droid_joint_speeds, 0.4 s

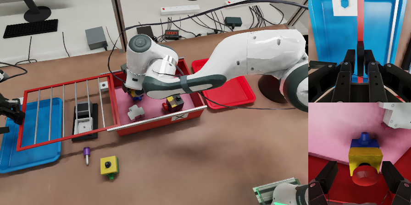R joints 11 59 43 -73 -52 128 -138, 628 -22 81, 22 7 -97, -38 92 -2, 82. L joints -14 11 11 -125 -5 135 -2, 554 495 150, 0 0 -100, 3 -100 0, 17. Camera 143 -7 790, 47 -10 -88, -22 -98 -1

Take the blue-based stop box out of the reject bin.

[0.01, 0.03, -0.02, 0.00, 0.00, 0.03, 0.02, 0.00, 0.00, 0.00, 0.00, 0.00, 0.00, 0.00, 0.00, 0.80]
